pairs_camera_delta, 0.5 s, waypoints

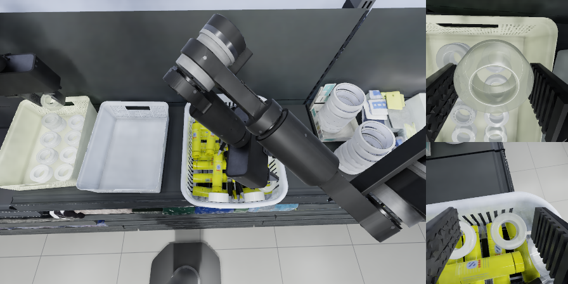R 133 52 450, 60 44 67, -15 88 -45, 52. L -424 -110 520, -2 28 96, 99 -10 5, 49. Camera 554, 2 -45 -89

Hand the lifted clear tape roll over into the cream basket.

R: position x=+10 y=+14 z=+16 rotation rx=+0.0 ry=+0.8 rz=-0.4 grip=-1 | L: position x=+0 y=+7 z=+17 rotation rx=-0.2 ry=-0.5 rz=+0.8 grip=-12
